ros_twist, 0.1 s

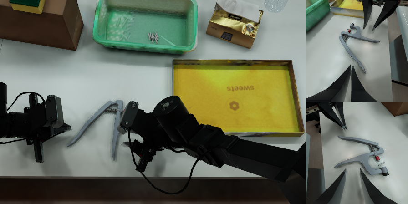R 254 43 34, 19 70 -68, 93 -35 -10, 32. L 277 201 35, 17 -75 -64, -98 -21 -1, 0. Camera 3 3 850, 39 -2 -92, 0 -100 2

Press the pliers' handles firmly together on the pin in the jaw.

right_twist: {linear: {x: -0.048, y: 0.010, z: -0.048}, angular: {x: 0.15, y: -0.15, z: 0.29}}
right_gripper: {position: 0.035}
left_twist: {linear: {x: 0.000, y: 0.000, z: 0.000}, angular: {x: 0.00, y: 0.00, z: 0.00}}
left_gripper: {position: 0.000}
